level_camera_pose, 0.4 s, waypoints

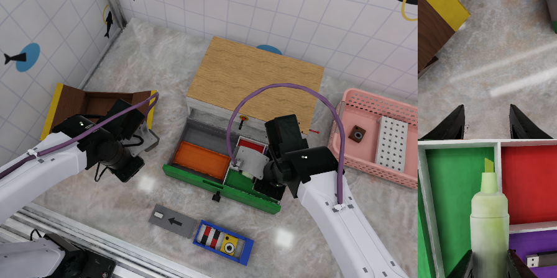R 128 653 169, -16 97 17, 38 -10 92, 24. L -207 669 206, 1 99 12, 72 8 -69, 33. Camera 753, 0 92 38, 100 0 0
R532663292484597517538490592024 L448667302501599512572508431033

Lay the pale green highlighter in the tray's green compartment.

R532668289483598508535498594013 L436667314500599516555513417033
